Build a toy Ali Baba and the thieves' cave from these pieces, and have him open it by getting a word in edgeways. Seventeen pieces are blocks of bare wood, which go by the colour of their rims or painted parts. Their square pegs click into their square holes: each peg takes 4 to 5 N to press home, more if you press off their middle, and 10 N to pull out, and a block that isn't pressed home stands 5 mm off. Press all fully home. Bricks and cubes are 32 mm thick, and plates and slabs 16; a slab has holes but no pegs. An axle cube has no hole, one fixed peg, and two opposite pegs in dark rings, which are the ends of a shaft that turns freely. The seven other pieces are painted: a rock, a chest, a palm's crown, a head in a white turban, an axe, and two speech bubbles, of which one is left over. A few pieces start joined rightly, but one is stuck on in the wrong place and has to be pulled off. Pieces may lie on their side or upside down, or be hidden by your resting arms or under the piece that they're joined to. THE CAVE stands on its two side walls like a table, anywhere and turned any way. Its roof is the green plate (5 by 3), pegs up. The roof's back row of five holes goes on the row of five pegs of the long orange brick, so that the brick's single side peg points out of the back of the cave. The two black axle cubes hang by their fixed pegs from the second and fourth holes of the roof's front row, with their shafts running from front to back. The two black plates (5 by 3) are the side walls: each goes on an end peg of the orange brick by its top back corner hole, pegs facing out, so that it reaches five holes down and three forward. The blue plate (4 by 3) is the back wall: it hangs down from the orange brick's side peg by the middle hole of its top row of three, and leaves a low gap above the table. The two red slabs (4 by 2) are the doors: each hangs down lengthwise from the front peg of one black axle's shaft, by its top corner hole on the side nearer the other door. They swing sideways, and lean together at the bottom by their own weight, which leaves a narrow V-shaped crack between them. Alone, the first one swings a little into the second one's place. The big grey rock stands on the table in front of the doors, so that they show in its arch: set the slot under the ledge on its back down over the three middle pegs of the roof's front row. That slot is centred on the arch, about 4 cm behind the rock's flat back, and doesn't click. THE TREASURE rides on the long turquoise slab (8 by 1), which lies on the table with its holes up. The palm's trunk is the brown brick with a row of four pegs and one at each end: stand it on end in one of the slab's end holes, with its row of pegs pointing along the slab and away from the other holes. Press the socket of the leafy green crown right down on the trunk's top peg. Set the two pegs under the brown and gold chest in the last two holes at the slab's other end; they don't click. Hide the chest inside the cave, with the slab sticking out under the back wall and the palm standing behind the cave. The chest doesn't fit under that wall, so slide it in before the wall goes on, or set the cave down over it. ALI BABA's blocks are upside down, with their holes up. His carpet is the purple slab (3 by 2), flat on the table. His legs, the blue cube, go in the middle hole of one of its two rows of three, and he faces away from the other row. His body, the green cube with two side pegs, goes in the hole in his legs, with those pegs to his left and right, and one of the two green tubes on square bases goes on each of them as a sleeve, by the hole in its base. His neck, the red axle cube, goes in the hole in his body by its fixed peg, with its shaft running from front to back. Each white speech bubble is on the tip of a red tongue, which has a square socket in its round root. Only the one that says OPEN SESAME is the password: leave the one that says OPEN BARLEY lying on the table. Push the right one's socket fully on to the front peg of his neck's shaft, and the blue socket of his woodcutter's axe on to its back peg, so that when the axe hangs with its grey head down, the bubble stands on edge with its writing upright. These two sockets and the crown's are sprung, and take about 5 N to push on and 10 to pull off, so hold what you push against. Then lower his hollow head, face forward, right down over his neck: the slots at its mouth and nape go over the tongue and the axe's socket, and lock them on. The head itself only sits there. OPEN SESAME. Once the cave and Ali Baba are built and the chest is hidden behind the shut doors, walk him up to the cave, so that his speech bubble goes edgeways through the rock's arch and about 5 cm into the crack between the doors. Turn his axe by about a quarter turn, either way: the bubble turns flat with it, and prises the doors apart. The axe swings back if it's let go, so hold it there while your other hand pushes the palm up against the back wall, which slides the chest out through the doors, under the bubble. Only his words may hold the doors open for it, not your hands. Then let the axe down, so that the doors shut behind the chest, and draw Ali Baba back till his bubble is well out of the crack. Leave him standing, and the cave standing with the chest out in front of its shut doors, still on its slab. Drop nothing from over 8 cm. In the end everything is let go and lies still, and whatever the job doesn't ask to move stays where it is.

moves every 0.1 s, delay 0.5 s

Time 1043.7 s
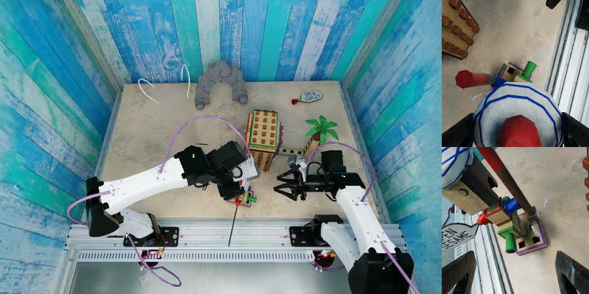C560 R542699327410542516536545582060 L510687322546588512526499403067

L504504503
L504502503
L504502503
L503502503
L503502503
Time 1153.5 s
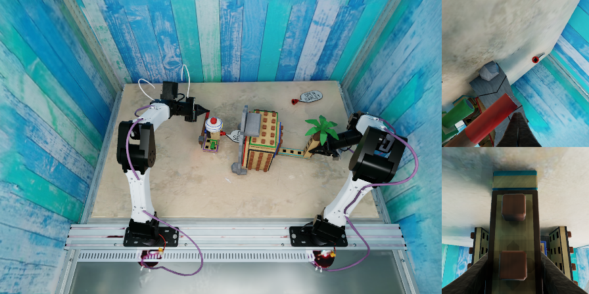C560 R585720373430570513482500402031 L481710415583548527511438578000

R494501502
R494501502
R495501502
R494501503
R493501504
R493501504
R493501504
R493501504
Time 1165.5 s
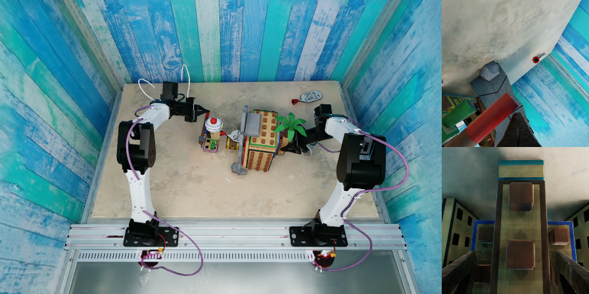C560 R557719378429569514483503401057 L481710415583548527511438578000

R533497491 L498459486504500499500
R532497489 L497462483503500499500
R532497488 L497468481
R532497487498498500500 L497473479
R531497486497498500500 L497475477
R530497485497497500500 L496476476
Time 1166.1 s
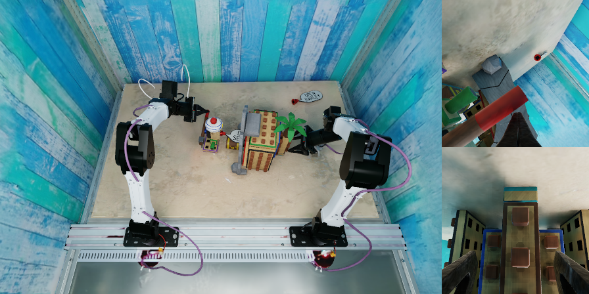C560 R566719377430569515481502402057 L481706412583549526511440579000

R530497485497497500500 L496476476
R526497485497497500500 L496478476
R523497485497497500500 L496480475
R514498486497497500500 L496483475
R507498488497497500500 L496484475
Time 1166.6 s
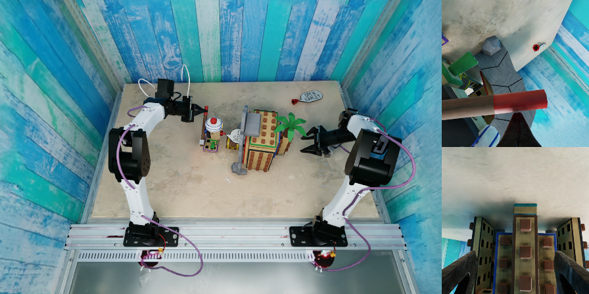C560 R578718375430569516481503402057 L480698406583549526511440579000

R503499490496498500500 L496487475503500500500
R502499491496499500500 L496488476504500500500
R503499492497499500500 L496490477504500499500
R503499493497499500500 L496492478505500499500
R503499493497499500500 L490486484505500499500
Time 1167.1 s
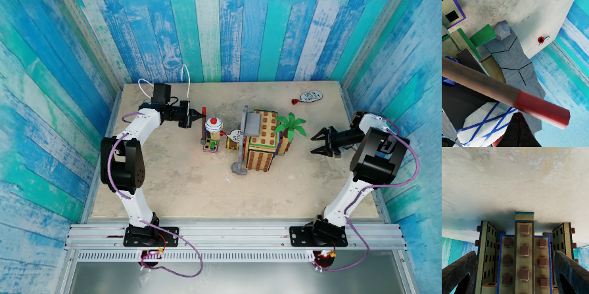C560 R587718374430570516482504402057 L478694395583549525511440580000

R503499493497499500500 L483479490507500499500
R503499493497499500500 L476472493508500499500
R503499493497499501500 L470471491506501499500
R502499493497499501500 L476467489509500503500
R502500495 L486461488513501506500
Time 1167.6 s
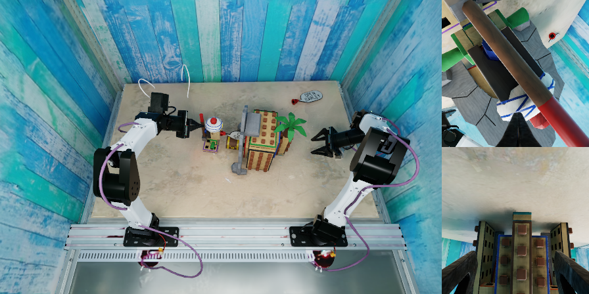C560 R587718373430570515483504402057 L477696384583551524511444582000

R501500496 L494454486519501511500
R501500497 L493453487522499515500
R502500497 L494459488524498519540
R502500497 L494466490525498521540
R502500498 L493473494526498523534
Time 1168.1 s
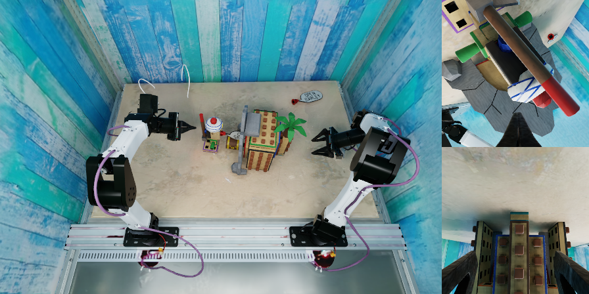C560 R587717372429570513484502401057 L469691380582551526511442581000

R502500498 L492479497527498523509
R502500498 L492484500527498523505
R501500497 L492489502527498523500
R501500497 L493494506527498524500
R501500498 L495493511529498523500
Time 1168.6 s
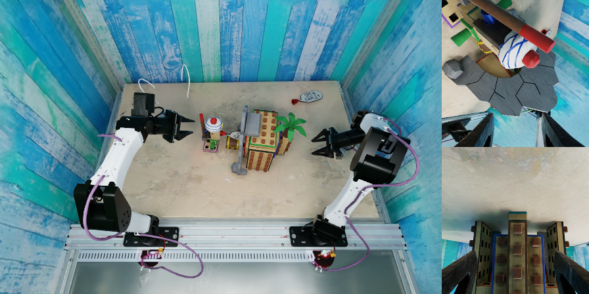C560 R587717372429570513484502401057 L470678373573557537524427565043

R501500498 L496491515532499523500
R501500498 L497489518533499522500
R501500498 L499488520534499521500
R501500498 L501487522535499521500
L503487523535499520500
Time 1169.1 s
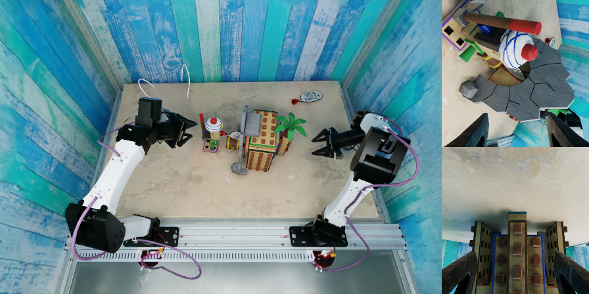C560 R587717372429570513484502401057 L472678369560564548545423546047

L505486523535499520500
L506486523536499519500
L508486522536499518500
L509488520536498518500
L511487519536498517500
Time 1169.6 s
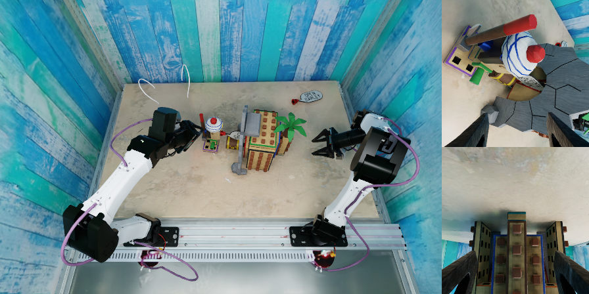C560 R587717371429570512484501401057 L476684369549564559566428522047

L512491516535497517500
L512495515535496517500
L510499511534496518500
L509499508534495517500
L505499504533494516500
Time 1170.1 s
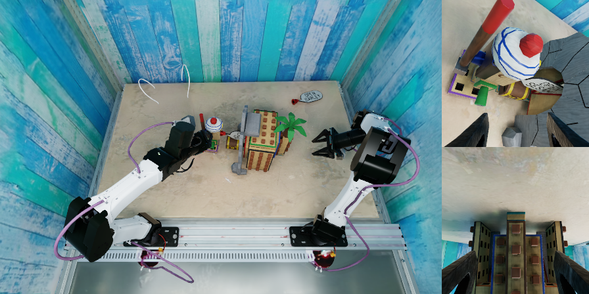C560 R587717371429570512484501401057 L483691369541556572583444496047

L502500500533493515500
L497489505527492508500
L492490506526490507500
L489492507526489507500
L486503510523488507500
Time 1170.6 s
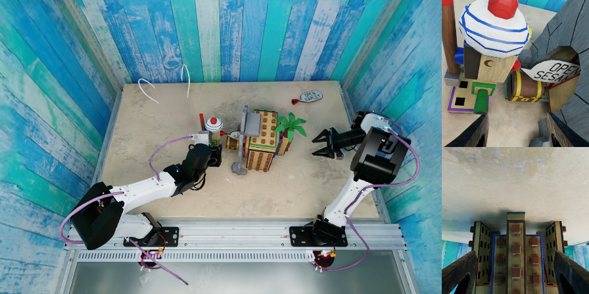C560 R587717371429570512484501401057 L490705366535545582593472476047

L483503516519487505500
L484490522518487499500
L486482524515488495500
L486481524513489493500
L485483524510489493500
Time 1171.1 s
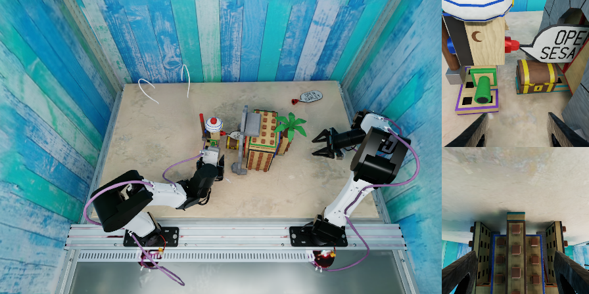C560 R587717371429570512484501401057 L491715363528535590596496472047

L488485521509490494500
L491484519508491494500
L495482519508493494500
L496481520508493494500
L498480521508494494500
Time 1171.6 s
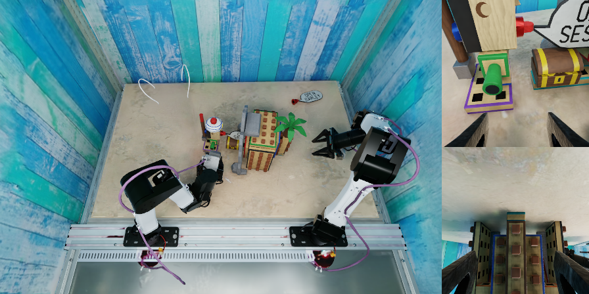C560 R587717371429570512484501401057 L487722367521528594597504477047

L499481520508495495500
L500482517507495495500
L500482514507496495500
L501482512507496495500
L500482511507497495500
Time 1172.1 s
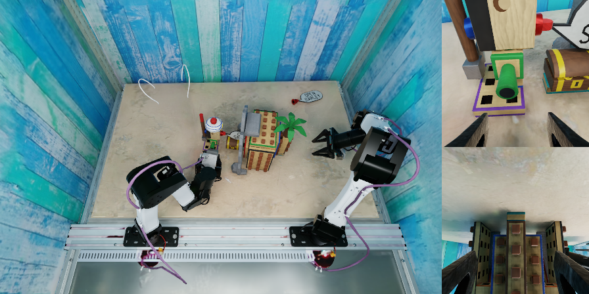C560 R587717371429570512484501401057 L486723370517527595598504481047

L500482511506497495500
L500482511507497495500
L500482511506496495500
L500482511507496495500
L499482511506496495500
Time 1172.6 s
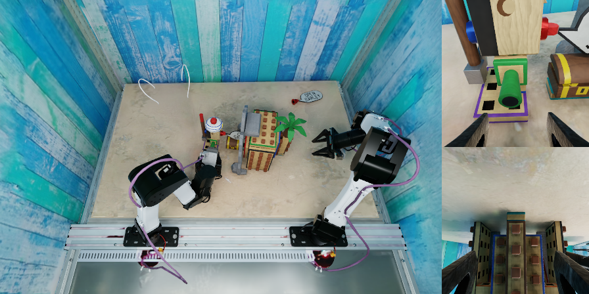C560 R587717371429570512484501401057 L485723371516526595598504482047

L500482511506496495500
L500483511506497495500
L500483511506496495500
L500482511506496495500
L500482511506496495500
L500483511506497495500
L500483511506497495500
L500482511506496495500
L499482511506496496500
L499482511506496496500
L500483511506496495500
L500483511506497495500
L500483511506497495500
L500483511506496495500
L500482511506496496500
L499482511506496496500
L499477518508497494500
L498472524510497492500
L498470531511497492500
L501471533511497492500
L503475526510498493500
L504478523509499494500
L503481522508499495500
L502482523507498495500
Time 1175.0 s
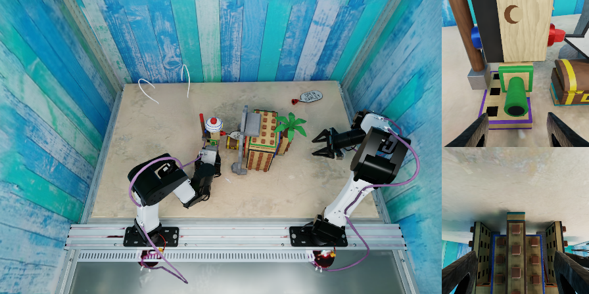C560 R587717371429570512484501401057 L484721375515524596599502484047

L502482522507498495500
L502482520507498496500
L501484519507498496500
L500485517506498497500
L500485517506497497500
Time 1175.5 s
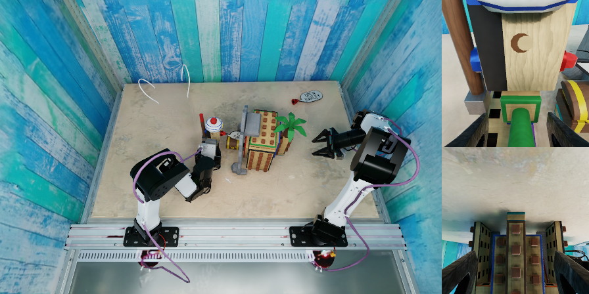C560 R587717371429570512484501401057 L485720381516521596599500484047

L500484517506497497500
L500485516506497497500
L498487513506498498500
L498486512506497497500
L498486511506497497500
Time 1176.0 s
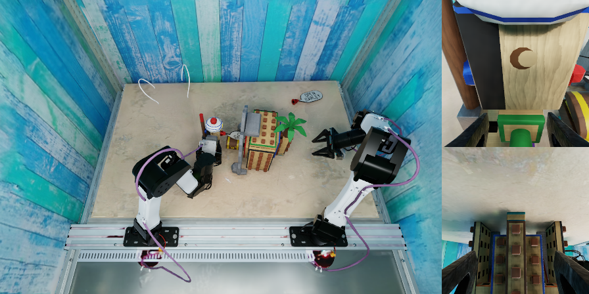C560 R587717371429570512484501401057 L486720384516520597599499484047

L498484511506497497500
L498484511506497497500
L499484511506497497500
L499484511506497497500
L498484511506497497500
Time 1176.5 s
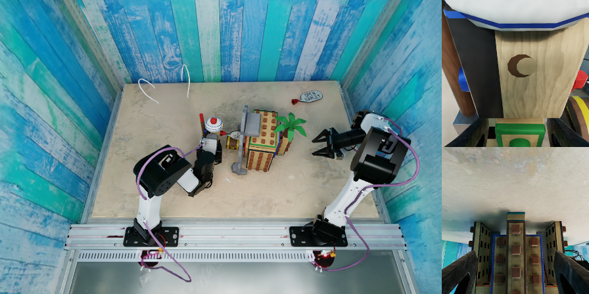C560 R587717371429570512484501401057 L486720386516520597599499483047

L498484511506497497500
L498484511506497497500
L498484511506497497500
L498484511506497497500
L498486509505498497500
L498486507505498497500
L499487505505498496500
L499487505505498496500
L500487505505498496500
L500487504504499496500
L499487504504499496500
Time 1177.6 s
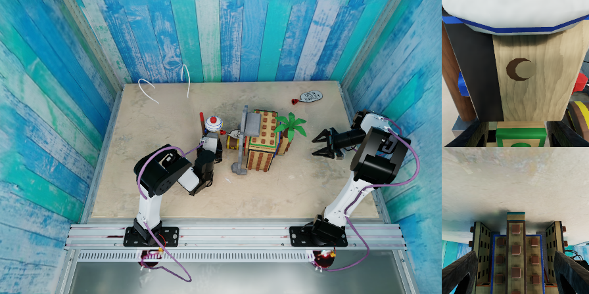C560 R587717371429570512484501401057 L486719387516519597599500484047

L499487504504499496500
L499487504504498496500
L499487504504498497500
L499487504504498497500
L500487504504499496500
L499487504504499496500
L500487504504499496500
L499487504504498497500
L499487504504498496500
L499487504504498496500
L500487504504499496500
L500487504504499496500
L500487504504499496500
L499487504504498496500
L499487504504498496500
L499488504504498497500
L500488503504499497500
L500488503504499497500
L500488503504499497500
L500488503504499497500
L500488503504499497500
L499489503504499497500
L500491502503499497500
L499494501
L500496501
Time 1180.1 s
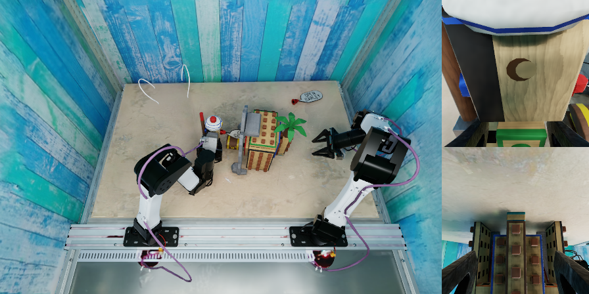C560 R587717371429570512484501401057 L486719388516518597599500484047

L500496501
L499496501
L500496501
L500497501
L499497501
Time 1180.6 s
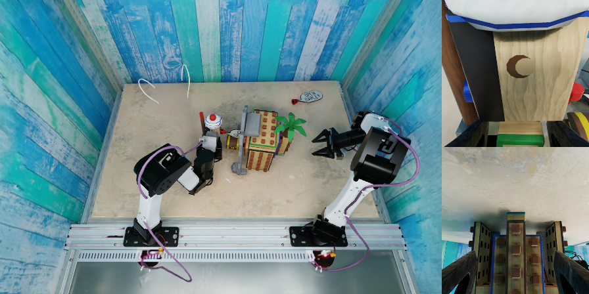C560 R587717371429570512484501401057 L486717388516516597599498484047

L499497501
L499497500
L500497500
L500497501
L499497501
L499497501
L500497500
L499497500
L499497500
L499497500
L500497500
L499497500
L499497500
L499497500
L500497500
L500497500
L499497500
L499497500
L500497500
L499497500
L499497500
L499497500
L500497500
L499497500
L499497500
L499497500
L500497500
L500497500
L499497500
L500498500
L499498500
L500497500
L500498500
L499498500
L499498500
L500498502
L500499504
L500499506
L501500508
L502502507
L502505507
L503507506
L503509505
L503510503498501502500
L503510501497501502500
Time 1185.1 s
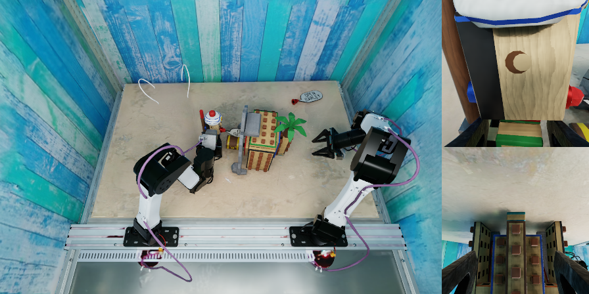C560 R587717371429570512484501401057 L486715390515513598599497486047

L503511500497502502500
L502511500497502503500
L502511500497502503500
L503511500497502502500
L503511500497502502500
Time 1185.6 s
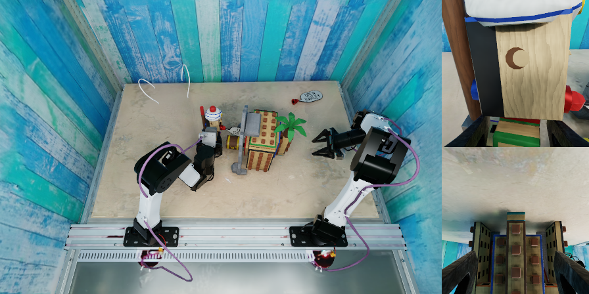C560 R587717371429570512484501401057 L486714392514512598599496487047

L503511500497502502500
L503511500497502502500
L503511500497502502500
L502510499497501502500
L502509498497501502500
L501507498498501502500
L501507498498501502500
L501507498498501502500
L501506498498501502500
L501506498498501502500
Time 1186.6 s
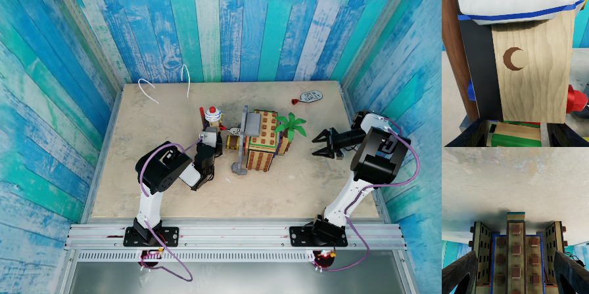C560 R587717371429570512484501401057 L486715393514512598599496486047

L501506498
L501506498
L501506498
L501506498
L501505498
L501505498
L501504499
L501505498
L501505498
L501504499
L501504499
L501504498
L501504498
L501504499
L501504499
L501504498
L501504499
L501504499
L501504499
L501504498
L501503498
L501503499
L501503499
L501502499
L501502499
L501502499
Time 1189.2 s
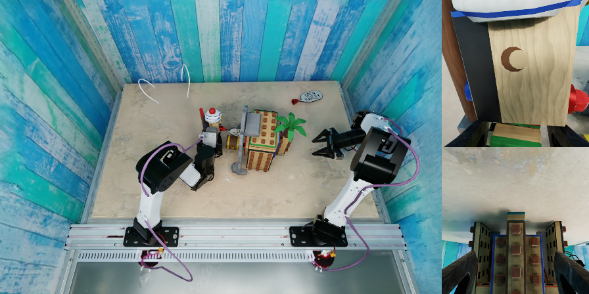C560 R587717371429570512484501401057 L486716393514513598599496486047

L501502499
L501502499
L501501499
hold
hold
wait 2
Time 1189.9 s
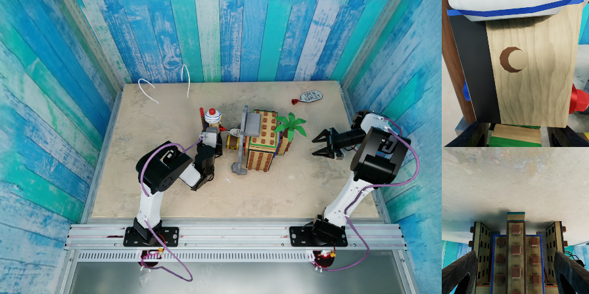C560 R587717371429570512484501401057 L486716393514514598599497486047

hold
hold
hold
hold
hold
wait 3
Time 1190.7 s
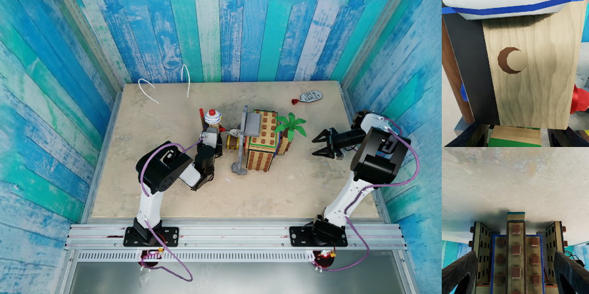C560 R587717371429570512484501401057 L486717393514515598599497486047

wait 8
L500505497499501501500
L501515492496502503500
L501520489494503504500
L500520490494503504500
L500518491495502504500
L500514493496502503500
L500512494497501502500
L500512494497501502500
L500512494497501502500
L501512494497501502500
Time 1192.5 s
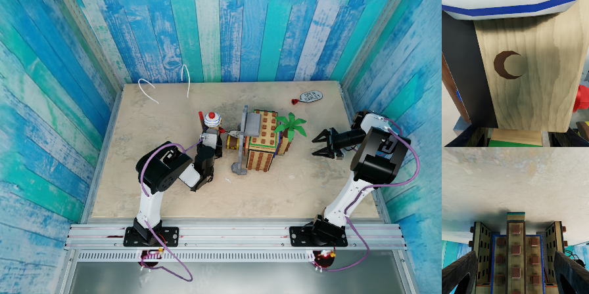C560 R587717371429570512484501401057 L486719392515517597599499485047

L500512494497501502500
L500512494497501502500
L500512494497501502500
L500511494497501502500
L500511495497501502500
L500510496497501502500
L499509497
L499508497
L499509497
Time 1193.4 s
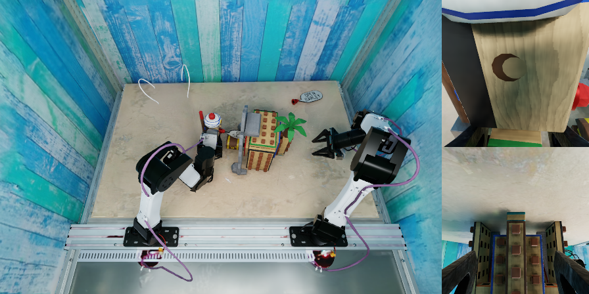C560 R587717371429570512484501401057 L486719391516518597599499484047

L499508497
L499508497
L499508497
L499508497
L499508497
L499508497
L499507498
L500507498
L500506499
L500505499
L500505499
L500508499
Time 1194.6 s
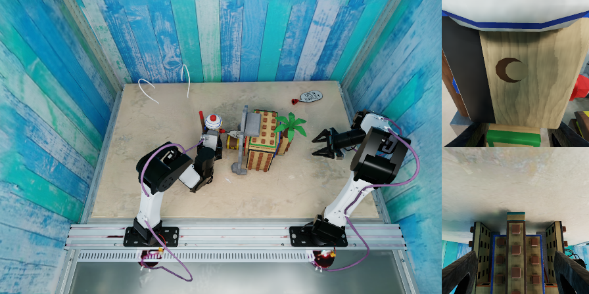C560 R587717371429570512484501401057 L486720390516519597599500484047

L500510499
L500510499
L500506499
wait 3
L501500500501500499460
L501499500501500499460
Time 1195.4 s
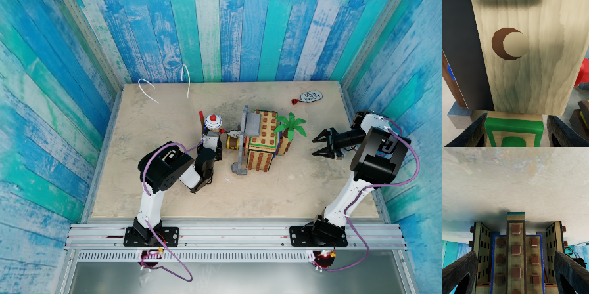C560 R587717371429570512484501401057 L486723390516521596599501483047

L501498500501500498468
L501498500501500499468
L501498500501500499468
L501498500
L501498500
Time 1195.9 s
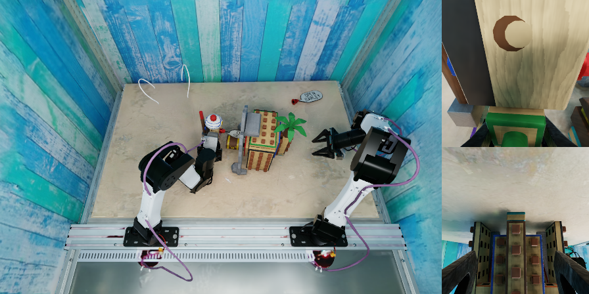C560 R587717371429570512484501401057 L486724390516522596599501483032

L501498500
L501498500
L501498500
L501498500
L501498500
L501498500
L500498500
L500498500
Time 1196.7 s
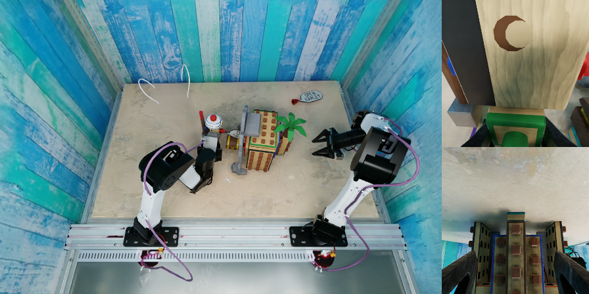C560 R587717371429570512484501401057 L486724390516521596599501483032

L500498500
L500498500
L500498500
L500498500
L500498501
hold
hold
L500498501
L500498501
L500498501
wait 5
L497496501
L494494502
L488493503
L482493503
L476493504
L468493506
L463493508
L462493508501497501490
L464493507501497501490
L465493507
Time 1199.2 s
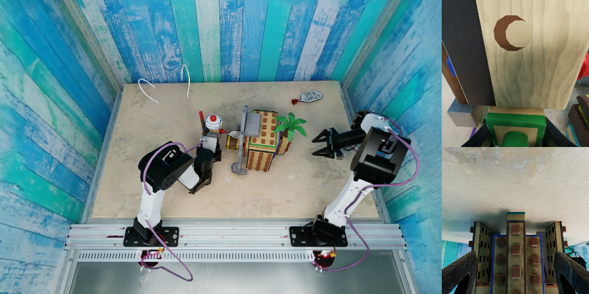C560 R587717371429570512484501401057 L486724389519521596598500480032

L465493506
L464493506
L465493506
L468493506
L475493504
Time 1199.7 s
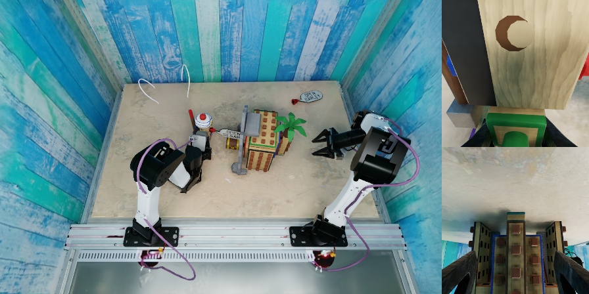C560 R587717371429570512484501401057 L475724391519522596598500481032

L478493503
L480493503
L479493503
L481493503502498501490
L482494502502498501490
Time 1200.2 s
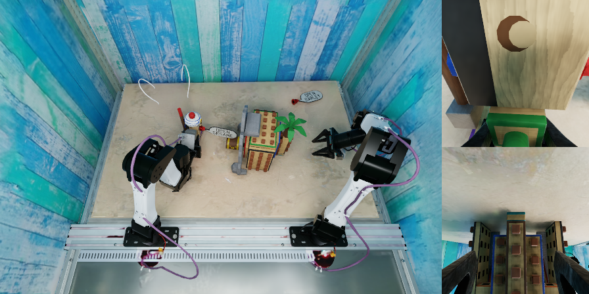C560 R587717371429570512484501401058 L464724393518522596598499481032

L482494502502498501490
L482494502502497501490
L484496502502497501490
L487499502501497501490
L489499502501497501490
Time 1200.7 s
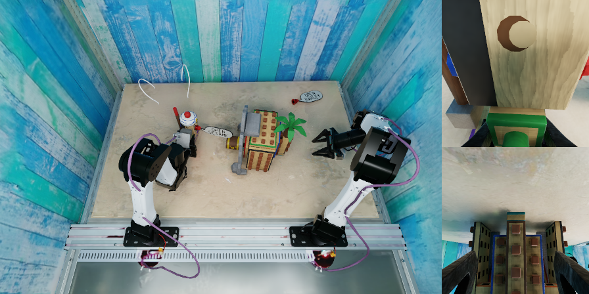C560 R587717371429570512484501401058 L460724394520522596598499480031

L490499502501497501490
L490498502502497501490
L490498502501497501490
L490498502502497501490
L490498502501497501490
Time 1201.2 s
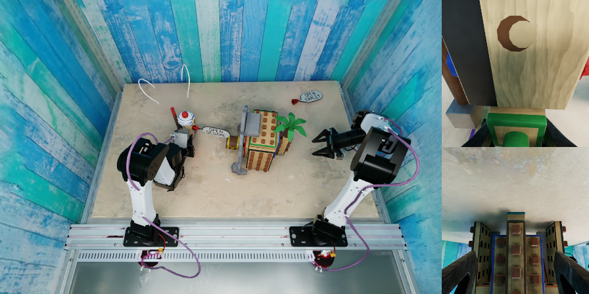C560 R587717371429570512484501401058 L458724394520522596598500480031

L490498502501497501490
L490498502501497500490
L490498502501497500490
L490498502501497500490
L490498502501497501490
L490498502501497501490
L491498502501497500490
L492498501
L493498501
L493498501
L493498501
L493498501
L493498501
L494498501
L496498501
L498499501
L499498501
hold
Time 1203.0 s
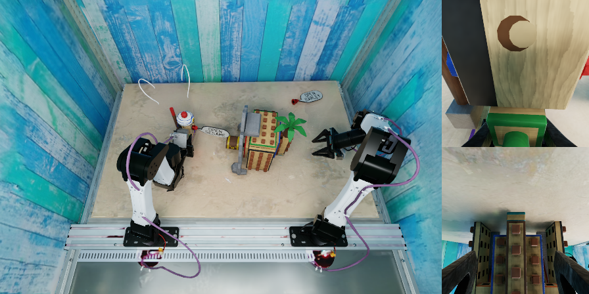C560 R587717371429570512484501401058 L457724394518521596598500481031

hold
L499499501501500501517
L499500500500500501517
L499501500500500501516
L501505499
L502507498497501501500
L502509498497501502500
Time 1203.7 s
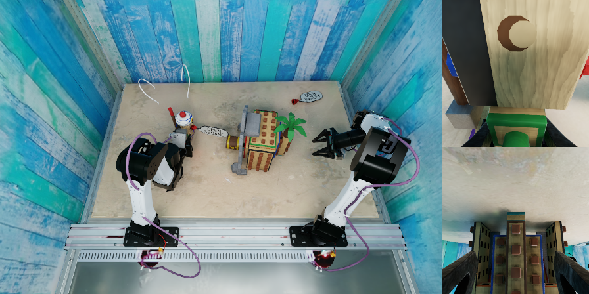C560 R587717371429570512484501401058 L456724395518521596598500482032

L502509498496501502500
L502510498496501502500
L502511498496501502500
L502511498496501502500
L502511498496501502500
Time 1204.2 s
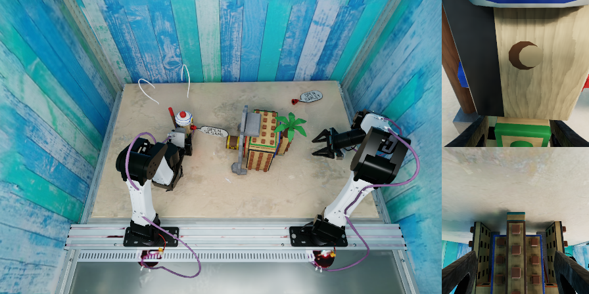C560 R587717371429570512484501401058 L455721395517518597598500483047

L502512498495501502500
L502512497495501502500
L502512498495501502500
L502512497495501502500
L502512498495501502500
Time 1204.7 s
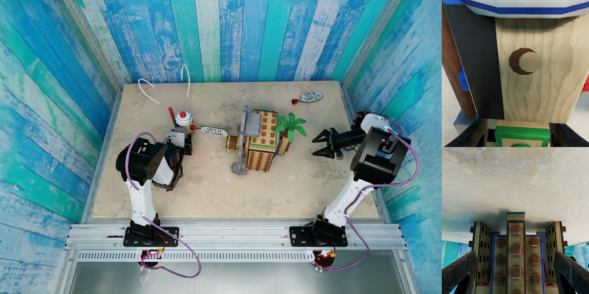C560 R587717371429570512484501401058 L455721395517517597598499483047

L502512498495501502500
L502512498495501502500
L502512498495501502500
L502512498495500502500
L501512498495500502500
L502511498496501502500
L501510498496500502500
L502509498496501502500
L502509498496500501500
L502508498497500501500
L502508498497500501500
L501508498497500501500
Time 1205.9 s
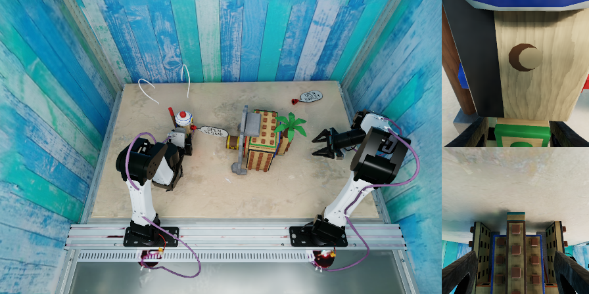C560 R587717371429570512484501401058 L455722395517518597598500483047

L500507491496500501500
L498507484496500501500
L497505475496500501500
L496498472498500501500
L497487472499500500500
L498479473499500500500
L499479474496500500522
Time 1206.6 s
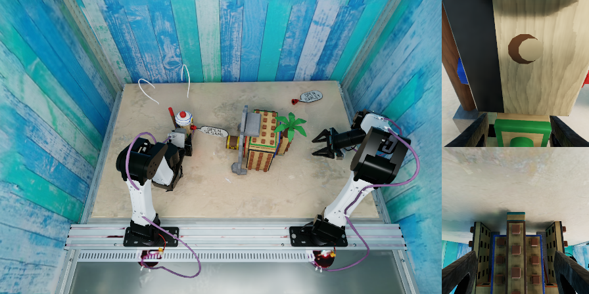C560 R587717371429570512484501401058 L455724393517521596598500483047

L498487472491499501522
L497496474487499502512
L497504475483499503500
L497508477480499503500
L497511477478499504500
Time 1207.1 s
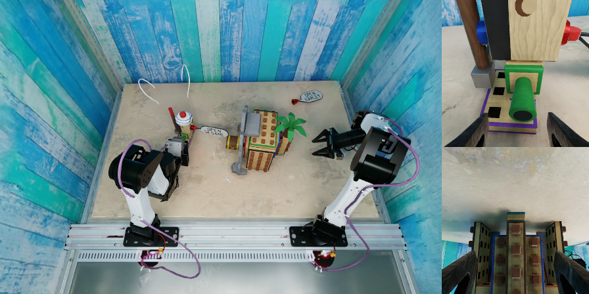C560 R587717371429570512484501401058 L452720382517524595598501482057

L498507479479499503500
L498501481480498503500
L498496481481498503500
L498494480482498503500
L497494481483498502500
